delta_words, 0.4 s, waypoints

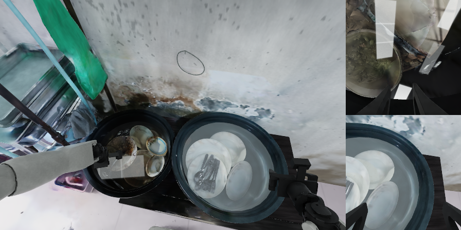R 403 624 184, 21 62 76, 98 -17 -13, 89. L -379 921 334, -13 99 12, 20 14 -97, 27. Base. Head 8 55. Camera 1723, 0 82 58, 100 0 0

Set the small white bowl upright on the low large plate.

R right 1 up 1 tipaway 0 L right 2 down 1 open 1 B500500501
